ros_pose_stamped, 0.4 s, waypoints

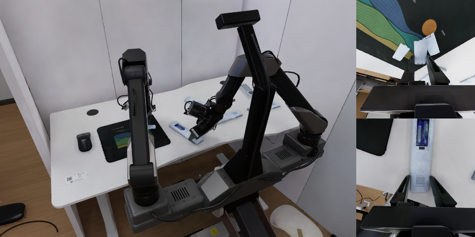R 240 40 19, 47 19 -86, 36 -93 -1, 49. L 369 215 43, -4 -4 -100, 72 -70 -1, 27. Camera -472 418 694, 75 -31 -59, -39 -92 0
right_pose: {position: {x: 0.2397, y: 0.0401, z: 0.0187}, orientation: {x: -0.949, y: -0.176, z: -0.257, w: 0.052}}
right_gripper: {position: 0.0490}
left_pose: {position: {x: 0.3685, y: 0.2148, z: 0.0430}, orientation: {x: 0.921, y: 0.389, z: -0.027, w: 0.008}}
left_gripper: {position: 0.0269}

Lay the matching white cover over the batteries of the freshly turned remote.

right_pose: {position: {x: 0.2395, y: 0.0400, z: 0.0187}, orientation: {x: -0.949, y: -0.176, z: -0.257, w: 0.052}}
right_gripper: {position: 0.0364}
left_pose: {position: {x: 0.3126, y: 0.1099, z: 0.0601}, orientation: {x: 0.981, y: 0.184, z: -0.057, w: 0.016}}
left_gripper: {position: 0.0214}
